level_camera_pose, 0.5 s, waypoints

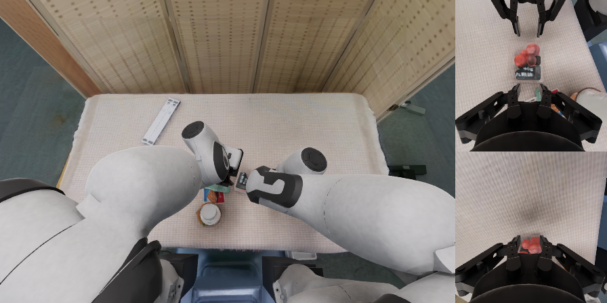R 149 808 202, -17 99 3, -33 -2 -95, 45. L 0 802 243, 32 94 -13, -29 -3 -96, 45. Camera 878, -2 92 40, 100 2 0
R537702301483599503467498405045 L500701311532594487471497404045

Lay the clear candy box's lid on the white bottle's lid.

R537704302485599505469500405045 L500703314531595490469500405045
